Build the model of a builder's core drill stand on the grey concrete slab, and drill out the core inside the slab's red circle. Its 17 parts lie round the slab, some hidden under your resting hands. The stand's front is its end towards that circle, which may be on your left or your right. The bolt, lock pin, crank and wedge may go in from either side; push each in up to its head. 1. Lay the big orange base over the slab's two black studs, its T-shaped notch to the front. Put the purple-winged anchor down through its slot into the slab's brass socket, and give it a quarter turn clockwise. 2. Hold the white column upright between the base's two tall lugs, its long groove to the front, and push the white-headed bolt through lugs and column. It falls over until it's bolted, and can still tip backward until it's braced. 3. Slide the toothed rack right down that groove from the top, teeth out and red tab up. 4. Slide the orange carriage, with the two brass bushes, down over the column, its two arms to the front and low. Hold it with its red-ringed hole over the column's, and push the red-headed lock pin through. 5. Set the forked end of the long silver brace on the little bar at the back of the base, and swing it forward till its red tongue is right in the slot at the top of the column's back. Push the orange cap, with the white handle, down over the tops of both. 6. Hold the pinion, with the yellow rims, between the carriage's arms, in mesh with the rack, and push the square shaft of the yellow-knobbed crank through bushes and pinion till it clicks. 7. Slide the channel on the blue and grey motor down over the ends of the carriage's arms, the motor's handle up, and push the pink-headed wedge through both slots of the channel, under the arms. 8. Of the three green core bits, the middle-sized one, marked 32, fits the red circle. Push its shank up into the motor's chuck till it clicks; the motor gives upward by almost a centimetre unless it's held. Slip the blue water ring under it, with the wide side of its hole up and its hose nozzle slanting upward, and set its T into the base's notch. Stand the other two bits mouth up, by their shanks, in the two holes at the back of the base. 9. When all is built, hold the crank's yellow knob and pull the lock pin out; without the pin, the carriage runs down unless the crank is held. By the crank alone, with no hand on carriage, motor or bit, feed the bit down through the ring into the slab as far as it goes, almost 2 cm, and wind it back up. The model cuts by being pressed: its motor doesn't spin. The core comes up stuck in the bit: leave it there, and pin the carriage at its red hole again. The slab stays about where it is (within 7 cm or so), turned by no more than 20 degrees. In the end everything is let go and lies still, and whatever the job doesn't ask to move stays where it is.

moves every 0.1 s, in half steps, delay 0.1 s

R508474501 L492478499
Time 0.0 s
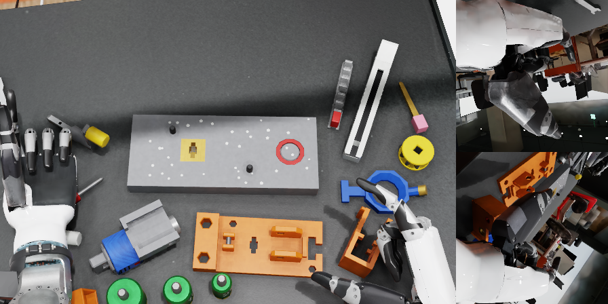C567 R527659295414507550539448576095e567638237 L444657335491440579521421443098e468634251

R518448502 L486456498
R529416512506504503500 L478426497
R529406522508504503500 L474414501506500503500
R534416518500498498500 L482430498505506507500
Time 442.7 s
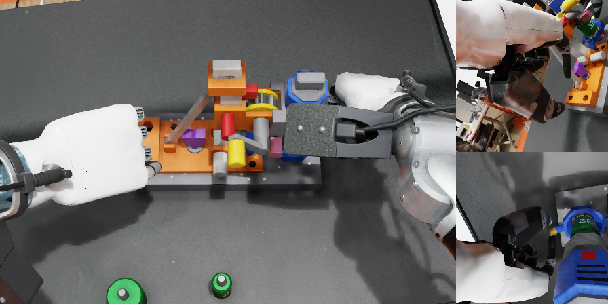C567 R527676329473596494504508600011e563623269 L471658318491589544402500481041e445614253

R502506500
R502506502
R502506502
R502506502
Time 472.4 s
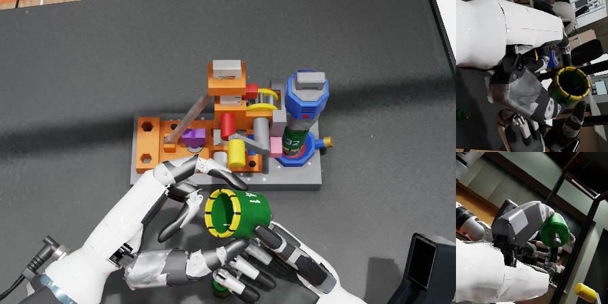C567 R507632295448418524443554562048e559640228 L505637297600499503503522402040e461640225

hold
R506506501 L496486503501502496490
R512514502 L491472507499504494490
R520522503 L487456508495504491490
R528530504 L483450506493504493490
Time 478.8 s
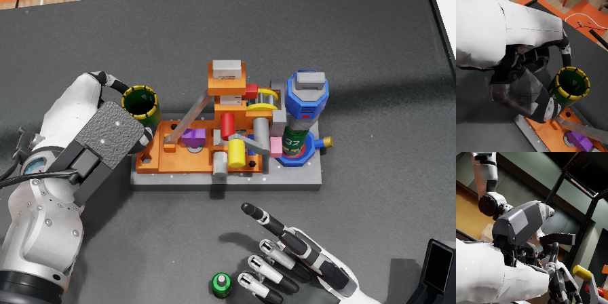C567 R513638295448418524443554561049e561640231 L473672337557574536554500416040e457627254

L504508497
L504508497
L504508497
L505508495
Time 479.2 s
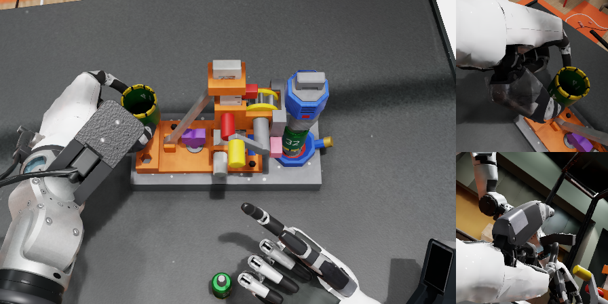C567 R513638295448418524443554561049e561640231 L473672337557574536554499416040e457627254

L504506497
L502504496
L502504498
hold
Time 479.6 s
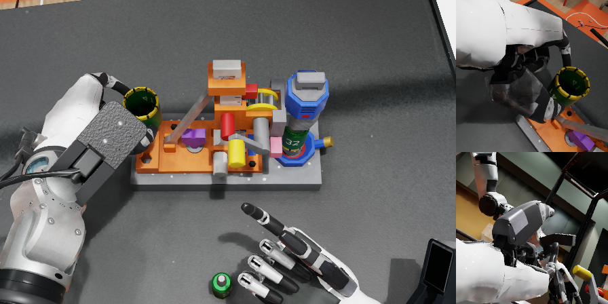C567 R513638295448418524443554561049e561640231 L474673337557575535554499416040e457627254

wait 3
L498502500
L500506500
L500506500
L500506500
L500504500
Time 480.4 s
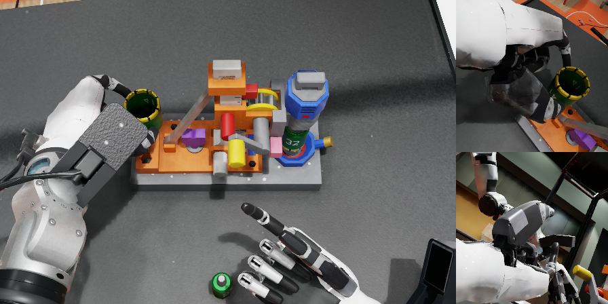C567 R513638295448418524443554561049e561640231 L474674337557575535553499415040e457627254

L500504500
L500504500
L500506500
L500506500
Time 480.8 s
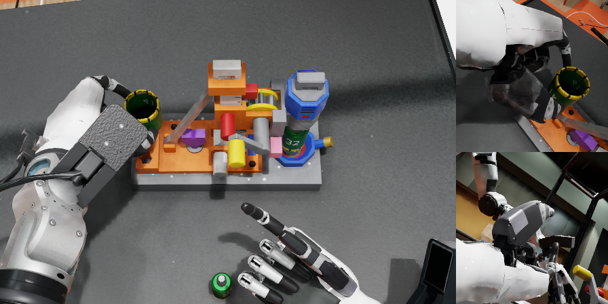C567 R513638295448418524443554561049e561640231 L474674337557575535553499416040e457627254

L500508498
L500506498
L500504498
L500504498
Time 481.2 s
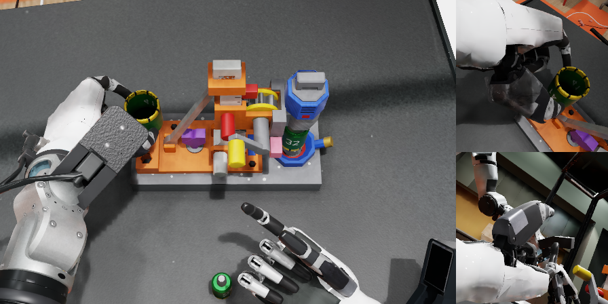C567 R513638295448418524443554561049e561640231 L474675337557574535553499415040e458627254

L500504498
L500504498
hold
L500508498
L500514498
L500518500
L502518500
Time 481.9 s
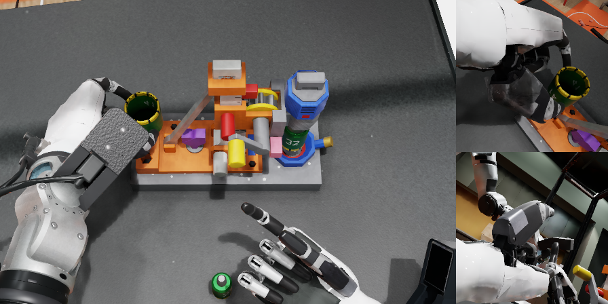C567 R513638295448418524443554561049e561640231 L474676337557574536554500416040e458628254

L500514500
L500508500
L500504498
hold
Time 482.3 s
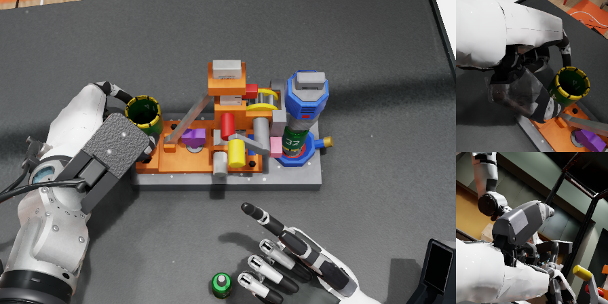C567 R513638295448418524443554561049e561640231 L474678337557574536554500416040e459628254

hold
hold
L500500500498500500520
L500500500500500500520
L500500500500500500517
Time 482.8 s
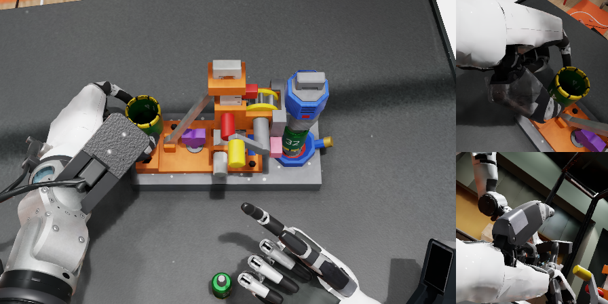C567 R513638295448418524443554561049e561640231 L474678337557575535553499415046e459628254

L500498502502500500506
hold
L500496502
hold
hold
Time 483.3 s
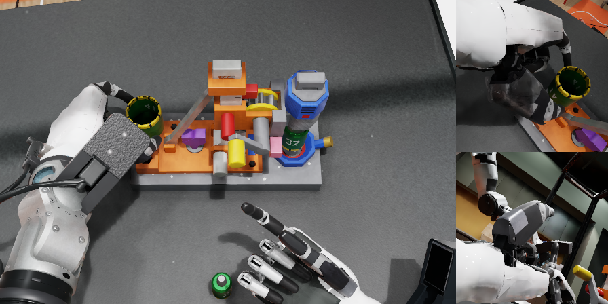C567 R513638295448418524443554561049e561640231 L474678337557574535553499415048e459628254

hold
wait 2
R506508499511496489500 L494492499
R510516499521492478500 L490484497
R508520499528488469500 L489476495
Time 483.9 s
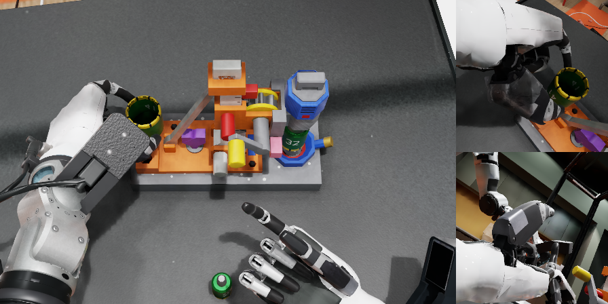C567 R514638295444419518444553563049e562640233 L473677337556575536553501415048e458628254

R506520499530488468500 L489470493
R502518496533488466500 L487464492
R501520496533488466500 L485460494
R501520496533488466496 L490470497
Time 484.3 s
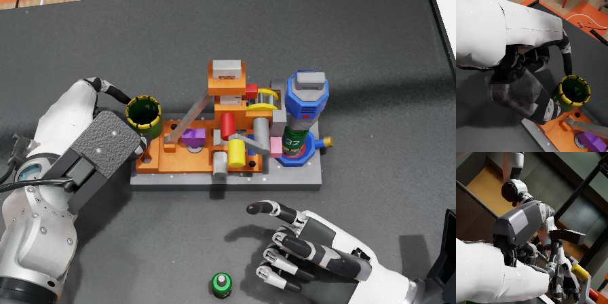C567 R513640295429430499449551569049e564638239 L471672335555576535552501415048e455627252

R500518498532488468500 L496482501501496496500
R500518498533488466500 L498492502
R498518498533488466500 L494494503
R498518500535490466500 L496492503
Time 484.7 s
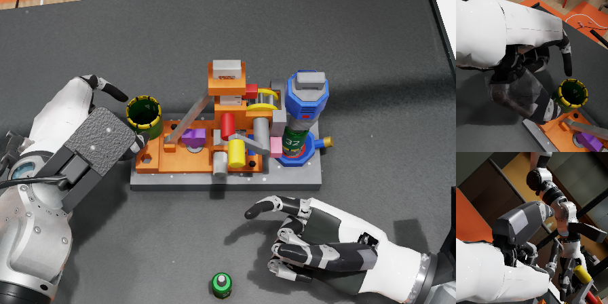C567 R512642293418447480452546575049e566637244 L471671334556575535552500415048e454627252

R498518500534490468500 L494494503
R500518502534490468495 L496496503
R500518502534490468495 L498496502
R499518504537492466500
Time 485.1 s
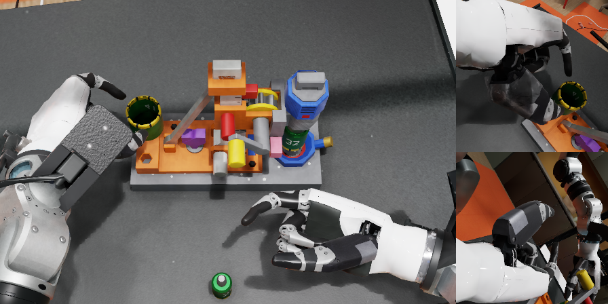C567 R510645292412468465454540580047e568635248 L471670335556575536554500416048e454627252

R499520504537492466500
R497518506539492467500
R497516506538492469495
R497518506538494469495
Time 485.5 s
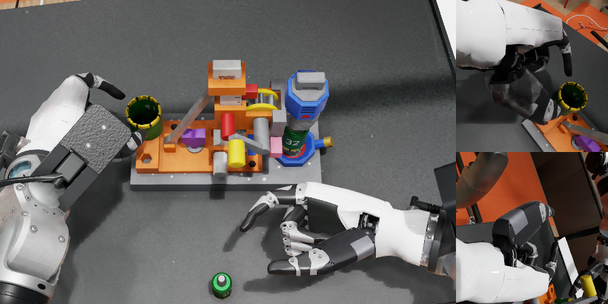C567 R509650290410493456456532584044e570633250 L471670335556574536554500416048e454627252

R495518507538494469500
R495520507538494469500
R495522507538494469500
R495524509538496469500
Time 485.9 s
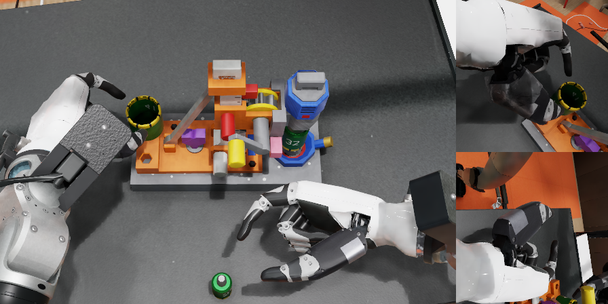C567 R507655289414519452457523587042e572631250 L471670335556574536554500416048e454627252

R495526509540496467500
R493528509539496467500
R495534509539498467500
R495538507535500466500
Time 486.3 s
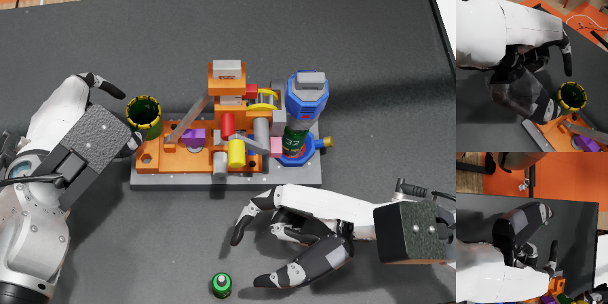C567 R504661287422545456456512589042e574630250 L471670335556574536554500416048e454627252

R497534508532500470500
R499526510525500477500
R499520510520502482500
R501518510516502486500
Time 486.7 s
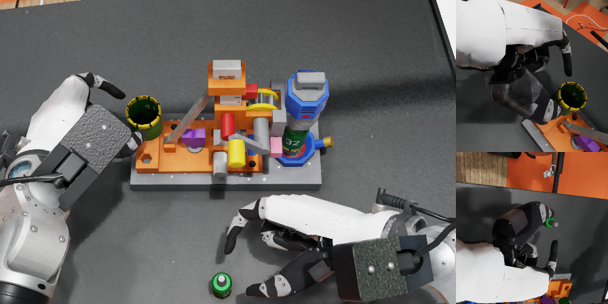C567 R503668286431561462456505589042e574630250 L471670335556574536554500416048e454627252

R499514510516502488500
R499512510514502488500
R497510510513502490500
R499512510513502490500
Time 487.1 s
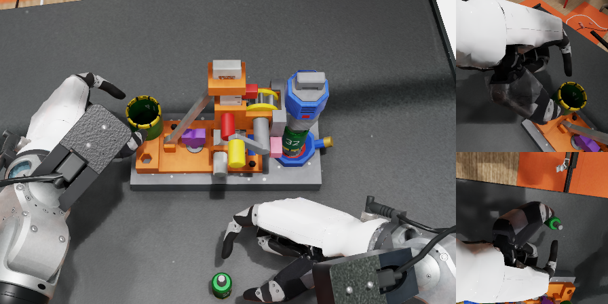C567 R502671286436569466455502589042e574631249 L471670335556574536554500416048e454627252

R501508510511502491500
R503502510507502495500
R502498512
R502496512
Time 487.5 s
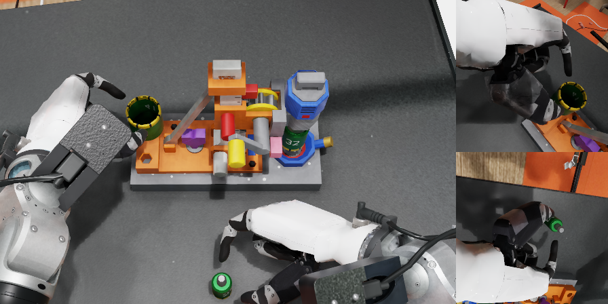C567 R501673285438572468454501589042e573631249 L471670335556574536554500416048e454627252

R504496513
R504496515
R504496513
R504496513
R503496508
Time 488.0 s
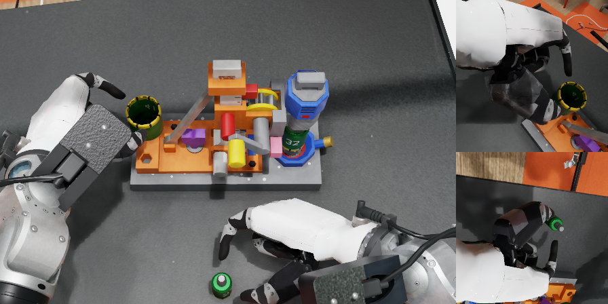C567 R501672286438572469455500589042e573631249 L471670335556574536554500416048e454627252

R503498504
hold
hold
hold
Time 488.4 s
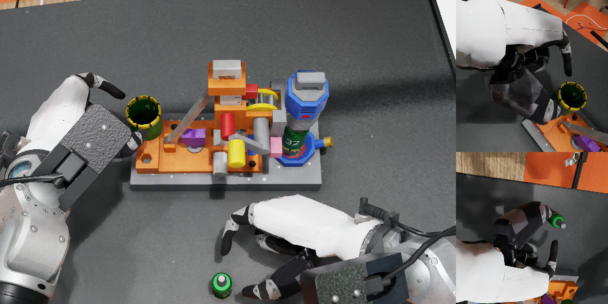C567 R501672287438572470456500590042e573631249 L471670335556574536554500416048e454627252

hold
R496506498
R492512497
R489518495
R487520490
R487520488
R487518488
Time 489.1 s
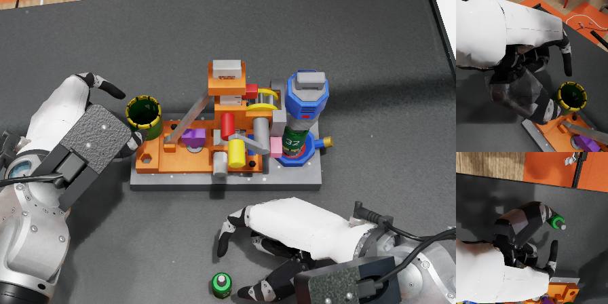C567 R500675287437572470457500590042e572632249 L471670335556574536554500416048e454627252

R487518488
R485518488
R485520488
R485520488
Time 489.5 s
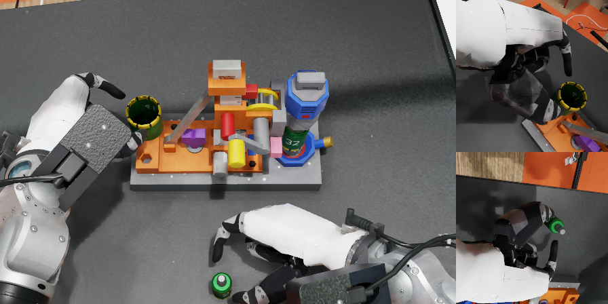C567 R498678286437572470457500590041e570633249 L471670335556574536554500416048e454627252

R489514489
R493508491
R495502493500498500495
R495502493500498500495
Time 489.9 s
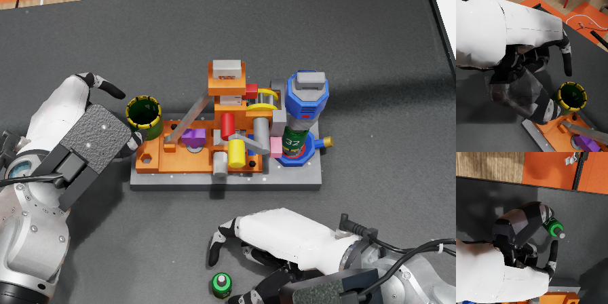C567 R498679286438572470457500590039e569634249 L471670335556574536554500416049e454627252

R493500491
R493500491
R495500493
R499502496
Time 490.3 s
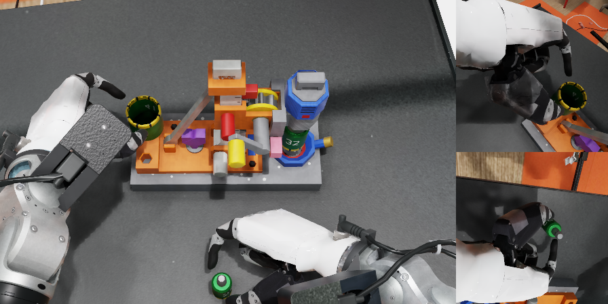C567 R497679285438572470456499590037e569634249 L471670335556574536554500416049e454627252

R500502498500500500466
R500502498500500500466
R500500498500500500483
R500500498500500500483
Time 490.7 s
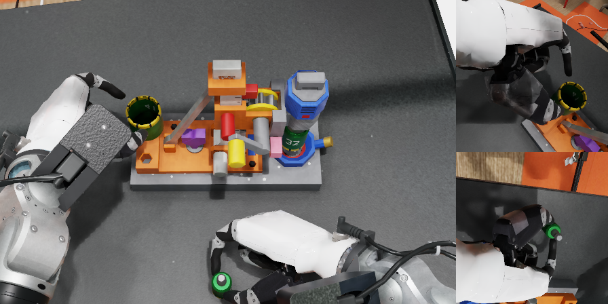C567 R497679285438572470456499590022e569634249 L471670335556574536554500416049e454627252

R500500500500500500483
R500484500
R500466500
R500450500
R499442506
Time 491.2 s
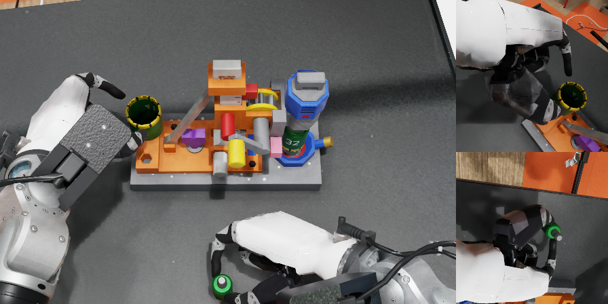C567 R497676284439573470455500589022e570633249 L471670335556574536554500416049e454627252

R499460506
R499478504
R499492504
R501494504
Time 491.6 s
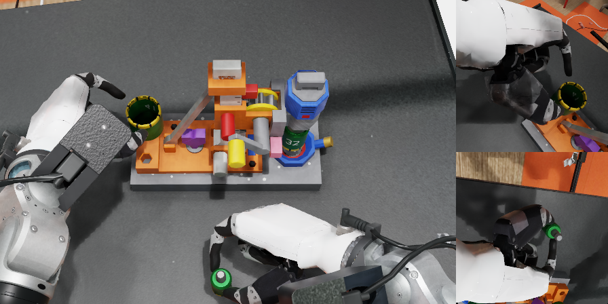C567 R497672284439573470455499589022e572632248 L471670335556574536554500416049e454627252

R501496504
R501494504
R501496504
hold
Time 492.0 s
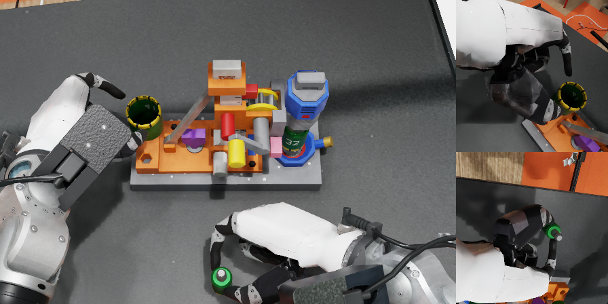C567 R497671285438573470456499590022e572632248 L471670335556574536554500416049e454627252

hold
hold
R504484502493504511490
R509468507485510522490
R513462510480514534490
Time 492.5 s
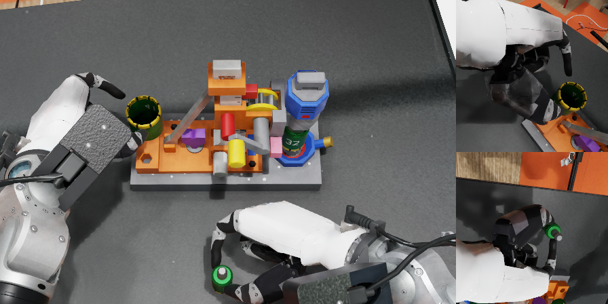C567 R498669285434568469458500591022e572632248 L471670335556574536554500416049e454627252

R515464512479516538490
R514468514479516540490
R514468516479516540490
R514470514479516540490
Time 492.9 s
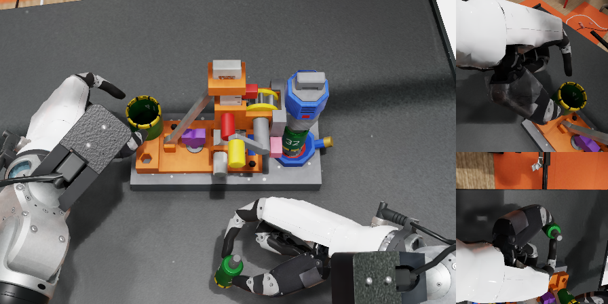C567 R501663287418548468466505594022e573633245 L471670335556574536554500416049e454627252

R516472514479518540490
R516472514479518540490
R516474514479518540490
R519474512477516537490
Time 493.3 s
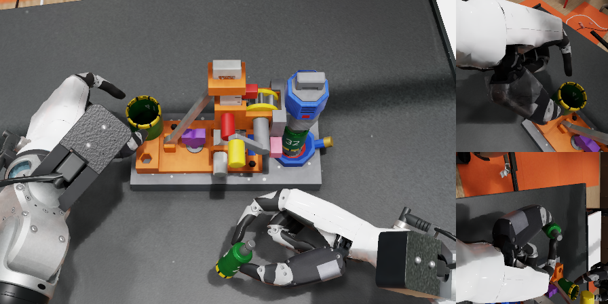C567 R503657290407524473475510596022e572634242 L471670335556574536554500416049e454627251

R519476512477516537490
R519476512477516537490 L503490488506506499500
R519478512477518539490 L507476477512512500500
R519478512477516537490 L523460461517520496500
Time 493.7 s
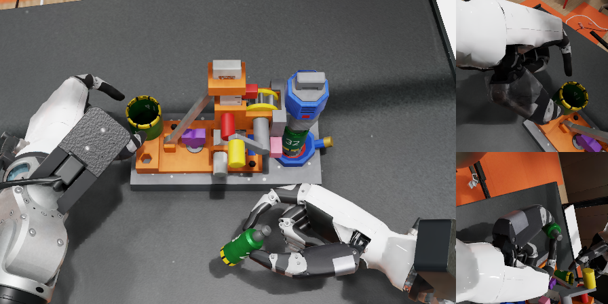C567 R507653293402499482482519596022e569636240 L470669333557574536552502414049e452627249

R517478510479516538490 L538448452521526493500
R513486508485510526490 L535458464517520494500
R511488505487510523490 L537454464521518495500
R511488505485510522490 L540454459523518495500
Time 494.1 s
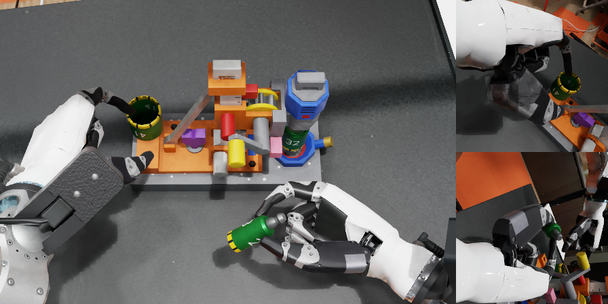C567 R510649296402480490486525596022e567638238 L476663326563570535541509409049e448628241

R510488503485510524490 L536454456525518495500
R511486505482510528490 L542446457531518496496
R511484505480512532490 L544446455537518497500
R510490503483508524490 L532458468531512498500
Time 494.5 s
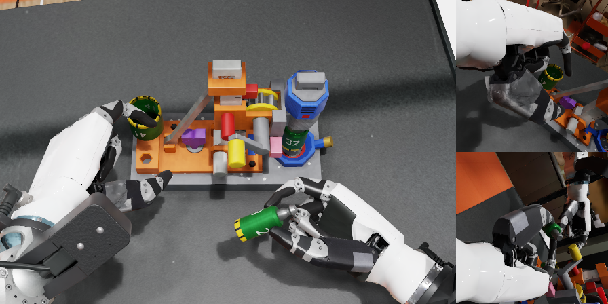C567 R513646298407464501488532594022e565638236 L483657318568563537531522407049e446629233

R509486505483508526490 L532458472534512500500
R509480505482510530490 L535460466538512503500
R513474508477514537490 L542458457544514504494
R515472510477514537490 L548458458546514504494
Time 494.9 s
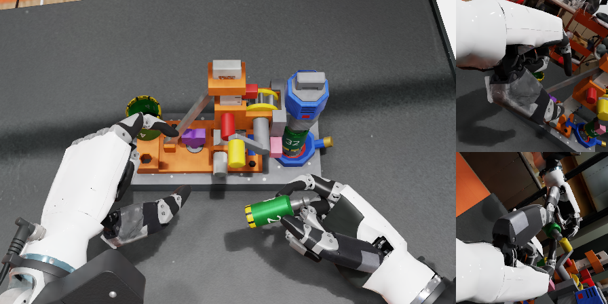C567 R517643300414450512490540591022e564639233 L488649314570555546525542412048e446631226

R517466512477512539490 L552464458544516506495
R516462514477512539490 L556472455542516505500
R509474507485506526490 L554476456541516507500
R500486500492502513490 L556480457541514507500
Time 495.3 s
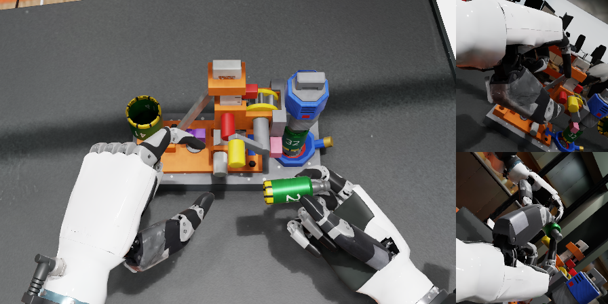C567 R522637304429435527489548587022e563639230 L497640308571543555515568428043e448632222

R493500495 L553486460537514507500
R493502495 L549492464531512506500
R491502495 L536500472518510504500
R491502495 L531502476514508504500
